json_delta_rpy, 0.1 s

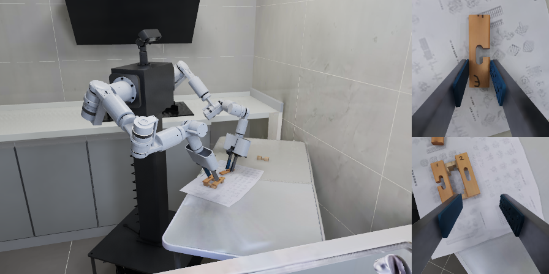R 416 -140 88, 23 40 -89, 87 -50 0, 49. L 437 102 24, -17 -29 -94, -87 50 0, 27. Camera 846 -1413 778, -32 88 -34, 94 34 0

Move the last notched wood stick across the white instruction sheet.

{"right": {"grip": 0.51}, "left": {"position": {"x": -0.5, "y": 0.1, "z": -0.4}, "grip": 0.16}}
